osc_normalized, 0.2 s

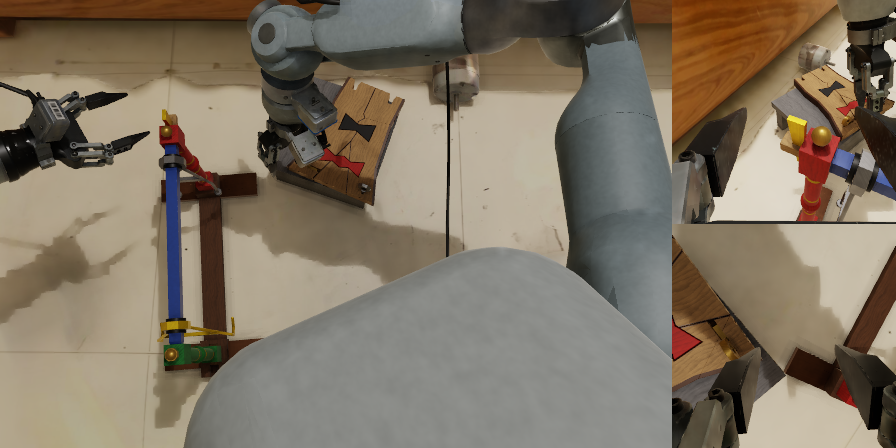R 425 -36 210, -20 20 -96, -20 95 24, 50. L 531 147 386, 13 -91 -38, -99 -14 -1, 69. Camera 93 13 1203, 20 -9 -98, -41 -91 0

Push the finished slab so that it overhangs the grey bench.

[0.077, -0.083, -0.046, -0.018, -0.080, 0.095, 0.00, 0.000, 0.000, 0.000, 0.000, 0.000, 0.000, -0.38]
